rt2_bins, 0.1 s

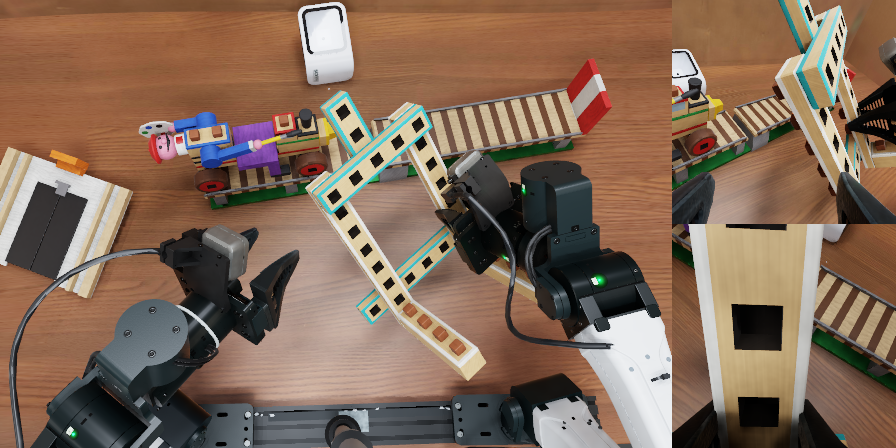R 266 -133 220, 57 44 -69, 64 -77 5, 31. L 191 96 310, 75 -60 -28, -53 -80 29, 56. Camera 22 33 910, 31 -2 -95, -3 -100 1

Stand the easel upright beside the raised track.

0 129 132 133 133 125 130 255 128 128 128 128 128 128 113
